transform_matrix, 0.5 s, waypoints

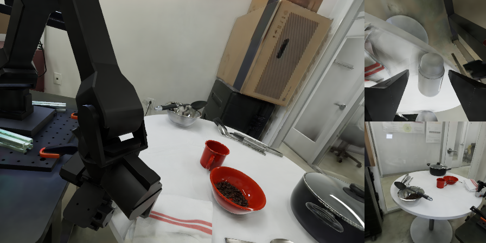R 288 -210 28, 20 37 -91, -88 47 0, 66. Camera 273 -514 359, 31 87 -37, 93 -21 29
matrix: -0.429 -0.881 0.199 0.288 -0.798 0.472 0.375 -0.210 -0.424 0.002 -0.906 0.028; gripper: 0.066

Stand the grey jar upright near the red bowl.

matrix: -0.429 -0.881 0.198 0.288 -0.797 0.473 0.375 -0.209 -0.424 0.003 -0.906 0.026; gripper: 0.060
